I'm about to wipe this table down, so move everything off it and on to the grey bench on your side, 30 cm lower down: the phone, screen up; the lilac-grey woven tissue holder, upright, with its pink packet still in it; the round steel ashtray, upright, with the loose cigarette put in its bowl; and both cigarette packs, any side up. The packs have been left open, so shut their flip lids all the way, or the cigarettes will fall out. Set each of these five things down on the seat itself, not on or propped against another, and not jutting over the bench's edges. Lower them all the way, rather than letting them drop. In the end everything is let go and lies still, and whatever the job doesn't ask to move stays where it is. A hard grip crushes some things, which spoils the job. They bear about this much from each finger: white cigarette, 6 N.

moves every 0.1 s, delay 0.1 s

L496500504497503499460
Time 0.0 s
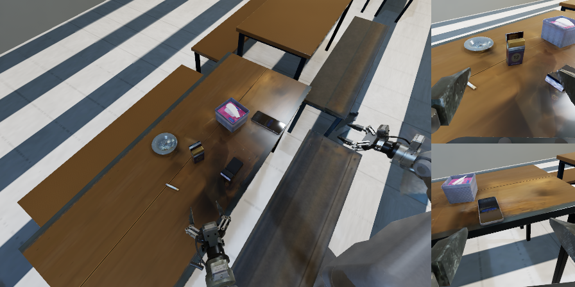C559 R633684380431527567570501571088e719694250 L489683301476527593597502525088e552693161

L492501508494506499460
L481502514489506498460e432470500
L475506519486506496460e415449501
L471516521488495497470
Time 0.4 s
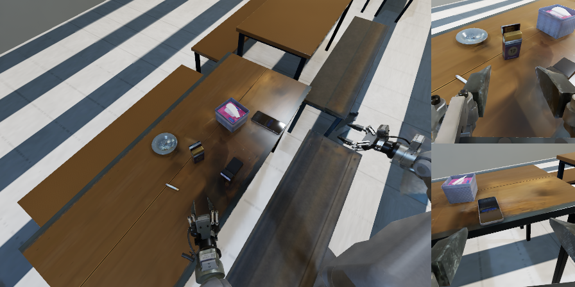C559 R633684380431527567570501571088e719694250 L485683306485538591599500517042e536687161

L470527519491483497482
L481533520493479495494e466486518
L482531521494478496500e466498530
L482531522495478496500
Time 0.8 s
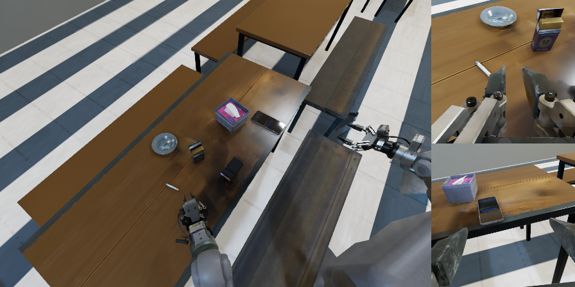C559 R633684380431527567570501571088e719694250 L472694313465550579591498541019e516677168

L481530524495477496500
L481530525495477496500e483532564
L481528527496477496500e487528568
L477529524495476497500
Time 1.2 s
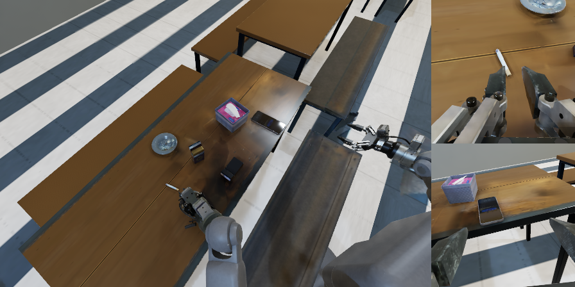C559 R633684380431527567570501571088e719694250 L463706321443558559571498571019e509688190

L480531525495477496500
L483524520497482496500e499512557
L486518515497486497500e492497540
L489508506498492500500
